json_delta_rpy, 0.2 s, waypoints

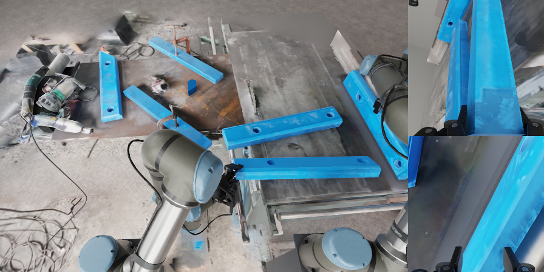R 599 -794 132, -8 -9 -99, 46 -88 4, 48. L 328 -106 68, 61 -71 -35, -49 0 -87, 50. Camera -103 47 995, 56 0 -83, -3 -100 -1

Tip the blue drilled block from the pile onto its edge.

{"right": {"position": {"x": -0.3, "y": 9.0, "z": 0.1}, "rotation": {"roll": -2.6, "pitch": 1.9, "yaw": 9.4}}, "left": {"position": {"x": 12.7, "y": 0.5, "z": 11.6}, "rotation": {"roll": -0.2, "pitch": 11.3, "yaw": 0.0}, "grip": 0.12}}
